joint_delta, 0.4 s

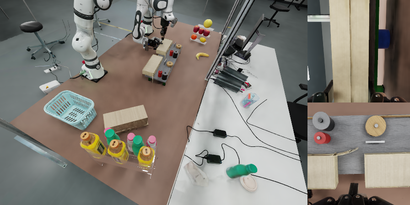R joints 30 21 20 -91 -8 110 46, 453 -44 291, 0 0 -100, 10 -100 0, 0. L joints -69 39 -8 -134 102 86 -81, 376 155 100, 100 9 0, 0 0 -100, 51. Camera 857 -1146 874, -21 55 -81, 89 44 7

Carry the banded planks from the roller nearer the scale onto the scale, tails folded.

L499479497489490502510454
